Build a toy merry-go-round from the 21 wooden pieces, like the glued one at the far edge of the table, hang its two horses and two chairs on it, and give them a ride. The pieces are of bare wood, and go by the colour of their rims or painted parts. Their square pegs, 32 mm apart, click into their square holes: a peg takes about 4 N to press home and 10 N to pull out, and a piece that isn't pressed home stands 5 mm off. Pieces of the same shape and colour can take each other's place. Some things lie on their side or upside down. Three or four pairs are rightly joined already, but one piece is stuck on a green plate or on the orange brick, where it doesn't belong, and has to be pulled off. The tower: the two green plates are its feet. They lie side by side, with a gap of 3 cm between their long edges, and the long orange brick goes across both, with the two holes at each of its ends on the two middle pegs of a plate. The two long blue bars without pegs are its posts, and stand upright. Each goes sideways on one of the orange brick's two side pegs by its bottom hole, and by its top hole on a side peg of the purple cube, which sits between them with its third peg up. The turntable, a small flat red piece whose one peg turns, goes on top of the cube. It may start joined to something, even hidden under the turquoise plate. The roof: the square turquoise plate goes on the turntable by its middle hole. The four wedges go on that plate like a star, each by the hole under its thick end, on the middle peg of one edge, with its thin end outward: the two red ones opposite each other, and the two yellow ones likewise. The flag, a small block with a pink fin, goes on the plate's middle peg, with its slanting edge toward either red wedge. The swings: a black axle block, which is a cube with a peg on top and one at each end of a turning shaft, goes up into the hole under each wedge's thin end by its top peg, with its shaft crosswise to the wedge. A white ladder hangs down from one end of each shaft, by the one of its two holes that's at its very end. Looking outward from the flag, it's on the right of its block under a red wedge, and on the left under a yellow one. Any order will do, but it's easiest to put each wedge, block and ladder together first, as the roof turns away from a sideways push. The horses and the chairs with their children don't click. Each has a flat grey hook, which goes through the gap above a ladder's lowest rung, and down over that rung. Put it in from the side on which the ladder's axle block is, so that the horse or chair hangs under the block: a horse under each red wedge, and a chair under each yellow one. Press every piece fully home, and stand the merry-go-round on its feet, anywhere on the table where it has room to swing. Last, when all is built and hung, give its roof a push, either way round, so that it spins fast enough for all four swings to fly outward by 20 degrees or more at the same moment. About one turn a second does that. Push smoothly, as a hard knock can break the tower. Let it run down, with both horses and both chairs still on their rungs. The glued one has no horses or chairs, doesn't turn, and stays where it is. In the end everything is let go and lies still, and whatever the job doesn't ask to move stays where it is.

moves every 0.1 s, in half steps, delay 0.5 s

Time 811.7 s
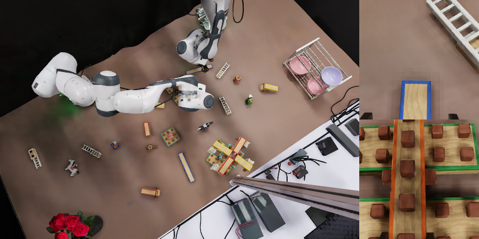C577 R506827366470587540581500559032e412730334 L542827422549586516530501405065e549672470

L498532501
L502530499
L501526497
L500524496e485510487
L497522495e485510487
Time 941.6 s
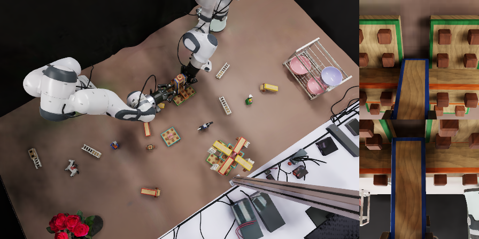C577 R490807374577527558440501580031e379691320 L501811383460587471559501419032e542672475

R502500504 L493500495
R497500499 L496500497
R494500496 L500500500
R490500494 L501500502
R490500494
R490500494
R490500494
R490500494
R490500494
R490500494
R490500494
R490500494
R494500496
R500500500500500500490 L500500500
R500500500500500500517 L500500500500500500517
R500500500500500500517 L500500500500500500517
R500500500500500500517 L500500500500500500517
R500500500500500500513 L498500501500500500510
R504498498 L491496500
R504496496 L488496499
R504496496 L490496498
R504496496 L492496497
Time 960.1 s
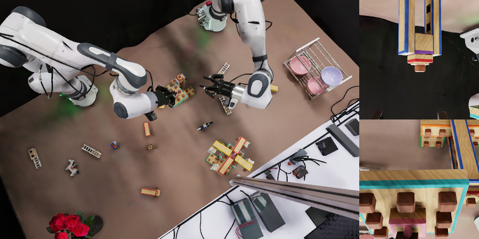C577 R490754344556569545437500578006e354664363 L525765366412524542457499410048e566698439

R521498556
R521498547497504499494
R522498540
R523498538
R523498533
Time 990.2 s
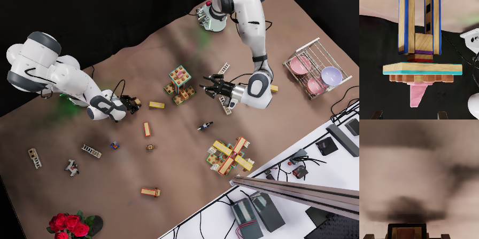C577 R427830358553573542439499579058e366671345 L525765366412524542457499410049e566698439

R536432446465492524490
R544454440467492523490
R555470435469494522490
R562482431471494523490
R567492428473494522490
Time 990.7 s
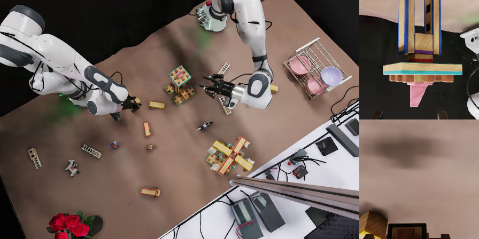C577 R429816353542584534435502576058e353664365 L525765366412524542457499410049e566698439

R572500428476494523490
R577508430479494521490
R581514435481494521490
R569516454491498513490
R569516454492498515490
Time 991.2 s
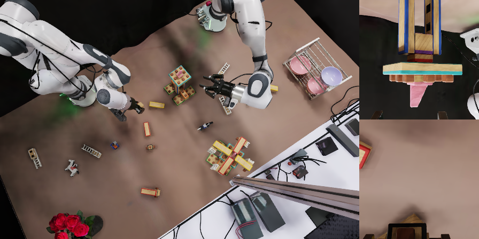C577 R436807341525596514429509570058e348664373 L525765366412524542457499410049e566698439

R569514450489496519490
R574512438482494522490
R579512429481494525490
R581516428479496526490
R581522430479496526490
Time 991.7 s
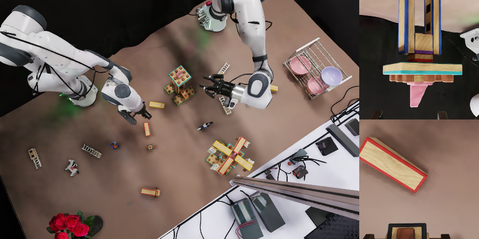C577 R445806328512599495425512565058e355665363 L525765366412524542457499410049e566698439

R581526428478496527490
R578530428476494528490
R577534426474494529490
R576540424474494529490
R576544424473494527490
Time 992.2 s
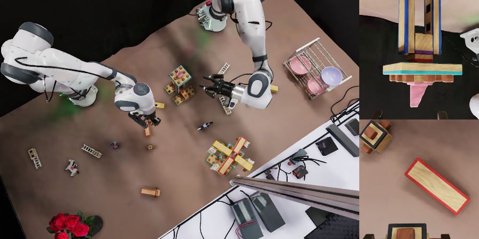C577 R455804316499598479420512559058e363669348 L525765366412524542457499410049e566698439

R574556425471494528490
R572564426470496529490
R562582436470496529490
R555596444470496529490
R543604456471496528490
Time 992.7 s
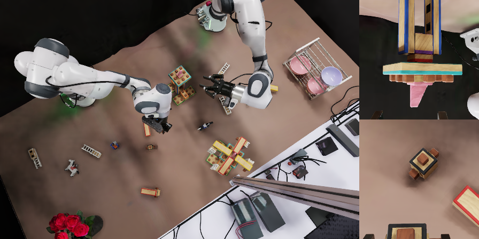C577 R467805303485591462416509553058e377678338 L525765366412524542457499410049e566698439

R532600466472496525490
R523580475480498519490
R515568481484498513490
R510556484488500508490
R505548484490500507490
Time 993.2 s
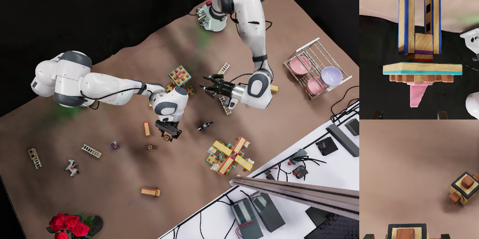C577 R477812292474579445412504548058e393692335 L525765366412524542457499410049e566698439

R502540486492500506490
R501540488492500506490
R500540491494500505490
R501542493494500505490
R501538493494500505490
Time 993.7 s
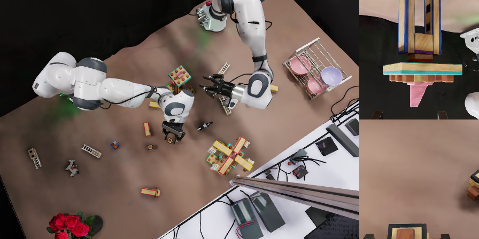C577 R480824290469572438411501545058e403705335 L525765366412524542457499410049e566698439

R501538493493500504490
R503538492493500504490
R501538493493500504490
R501536493493500504490
R503532492495500503490
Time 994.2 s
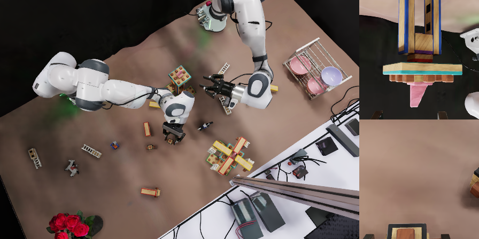C577 R480827289468571437411500545058e404707335 L525765366412524542457499410049e566698439

R502530490495500503490
R502528490495500503490
R501526493496498504490
R501528493496498504490
R502526495
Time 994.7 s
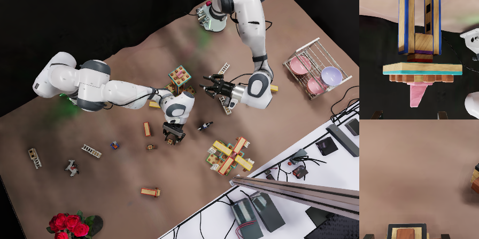C577 R480829290468571437411501546058e405709335 L525765366412524542457499410049e566698439

R503520496
R501508497
hold
hold
R497496499
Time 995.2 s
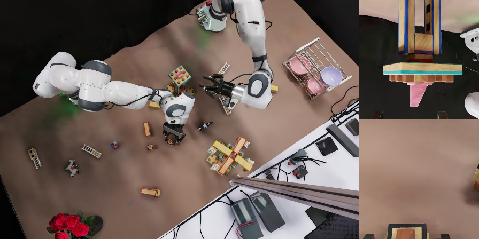C577 R480831289468570436411500545058e406710335 L525765366412524542457499410049e566698439

hold
hold
hold
hold
hold
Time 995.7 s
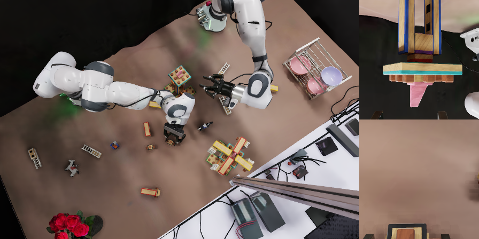C577 R480833288467569435411500545058e407713336 L525765366412524542457499410049e566698439

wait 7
R499498503
R499498503
R497498504
R497500504
R497500504
R497500504
hold
R498500501500500500517 L510510497495504494517
R498500501500500500517 L520520495487508488517
R500500500500500500517 L536538491478514478516
R500502500500500500514 L548550485467520470500
L557558480462522465500
L560560477461524462500
L558560478460526460500
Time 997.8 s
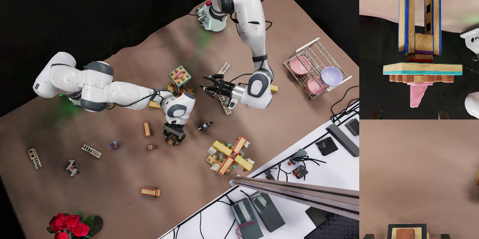C577 R480832289467569435411500545059e407712336 L525766366413524542457499410056e566698439

L556560479460528460500
R506488513 L556556479458528461500
R514476524 L557552480459526462500
R519460538 L559548484459526462500
R522448545 L560546490461526462500
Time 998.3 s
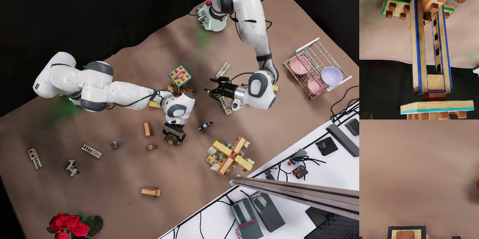C577 R480832289467569435411500545075e407712336 L534775365423546544447493416065e565698439

R516448546503510496500 L560546495462526463500
R511454544504516491500 L559544497462526463500
R504458543509522487500 L557544498462526463500
R498460541511528481500 L558544500462526463500
R488456548515534477491 L558542500462526465500
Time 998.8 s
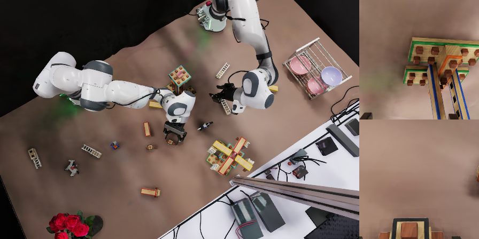C577 R482830291469570435410501544075e406711336 L545787360445573540432488427065e560696441

R482454554517538471491 L559540502462528465500
R471452559520540468491 L557538503462526465500
R464452563519540466500 L557536503463526467500
R457456566519540466500 L547528505470524470500
R452462569519540466500e431410523 L539520507474522475500
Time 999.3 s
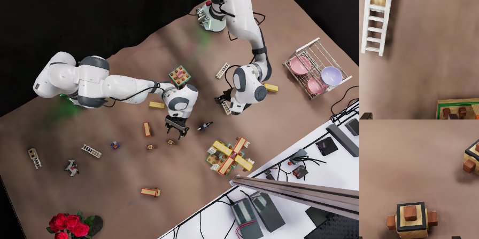C577 R485822299469574441415506552075e404705338 L556799356470591527420491441065e554690446

R449472572519540466500e430414535 L530508507479516481500
R449476572519540466500 L525500505484514486500
R449480572516542465500 L517490507489510492500
R447484573518542464500 L512484505493508495500
R449486572518544464500 L507480505496506497500
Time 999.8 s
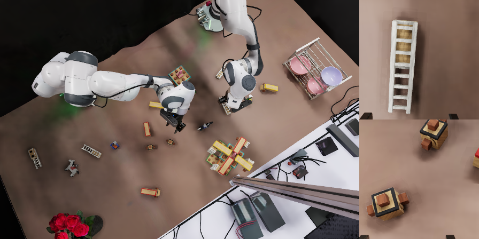C577 R482814309473586457431514571065e396694338 L566809353493599509412498453065e550686451

R450482574516544465500 L504480504496506497500
R455480580515544463500 L504482504496506497500
R458480586517542462500 L504482504496506497500
R459484588517542462500 L503484505497506499500
R459488583518542464500 L500488504
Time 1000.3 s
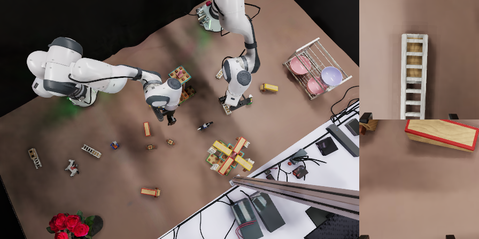C577 R475812322483595473451515586065e386682344 L569812353499600502410500457065e549684452

R470488562513532473500 L502494504
R477488556513530473500
R486486552513526476500
R489484546513524478500 L501504497
R496482538511518481500 L500504496
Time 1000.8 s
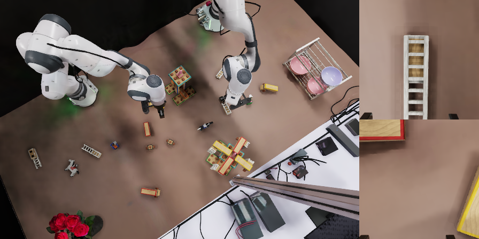C577 R466811336502599488480512597065e375672363 L570810354500600501409501460065e549683454

R501480533510516484500 L500502496
R505478529508514485500 L500502496
R509478527508514485500 L500502496
R510478529508512485500 L500502496
R514478524507508487500 L500502496
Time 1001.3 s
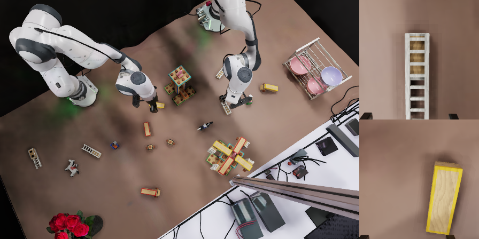C577 R460812345514599493498507600065e368669370 L570809354500600501408500460065e549682455

R516478523507508487500 L500502496
R517476525509510487500 L500502496
R520476521509508487500 L500502496
R521476519508506489500 L500502496
R523476515507502492500e488496499 L500502496
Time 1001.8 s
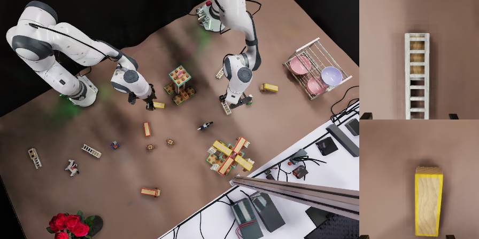C577 R456812349520598494506505600065e365668372 L570809354500600501408500460065e549682455

R527474509505500493500e491496500 L500504496
R529474508505498493500 L501504497
R527476509504498494500
R526478507502498495500
R523482506
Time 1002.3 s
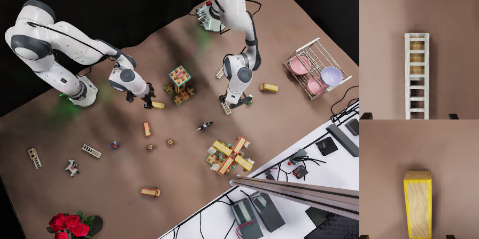C577 R455813351522597495510503599065e364667373 L570809354500600500408500460065e549682455

R515488504
R508494503
hold
hold
hold
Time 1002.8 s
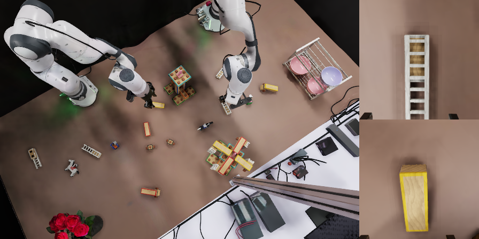C577 R457811352525597496511501599065e363667373 L570810354500600501408501460065e549683454

hold
hold
hold
hold
R495512498 L503508492
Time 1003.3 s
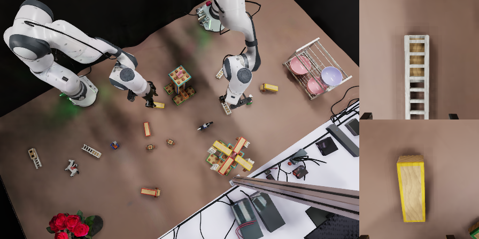C577 R458809352526597497511500599065e363667373 L570810354500600501408501461065e549683454

R490522498 L506516481
R484542499 L512532465
R481558494 L516546452
R483570484494500501500 L517560445
R484582477490500503500e580540549 L516570443500500500500
R490590471487500504500e593548552 L512576447
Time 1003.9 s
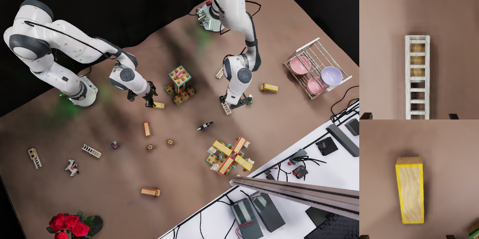C577 R458810353526597498511499599065e363667373 L570810354500600501408501460066e549683453

R499592471486502507500 L508574453
R504580471486502507500 L503556465
R504576473487504506500 L498548474
R503568474487504506500 L496540482
R501564475489504505500 L496536487
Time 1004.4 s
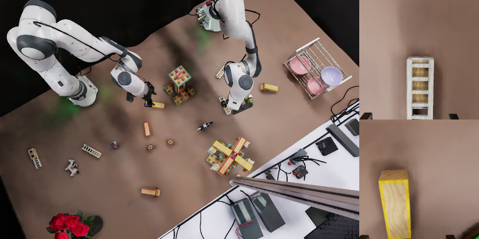C577 R456815356528596504509494599065e367669374 L574817347501600501409502459066e549690447

R496556475490504507500 L495526489
R493554477490502507500 L495524489
R490552476492504506500 L495522489
R489552479492504506500 L495522489
R489548479492504506500 L496520491
